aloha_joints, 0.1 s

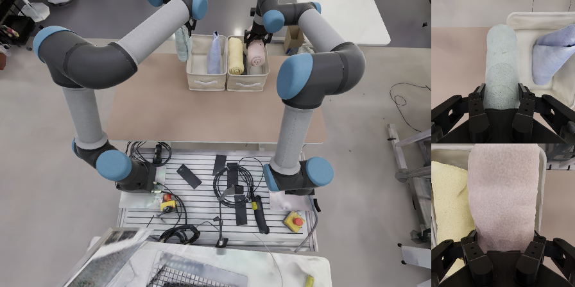R joints -173 -60 75 -105 -90 5, 668 -189 195, 0 0 -100, 3 -100 0, 68. L joints -211 -63 67 -91 -87 -33, 649 180 282, -1 7 -100, 2 -100 -7, 49. Camera -187 5 1000, 35 0 -94, 3 -100 1
[-3.691, -1.106, 1.171, -1.595, -1.522, -0.580, 0.58, -3.013, -1.048, 1.315, -1.839, -1.571, 0.094, 0.79]

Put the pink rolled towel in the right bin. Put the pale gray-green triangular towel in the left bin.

[-3.792, -1.039, 1.013, -1.494, -1.499, -0.656, 0.11, -3.013, -1.048, 1.315, -1.839, -1.571, 0.094, 0.31]
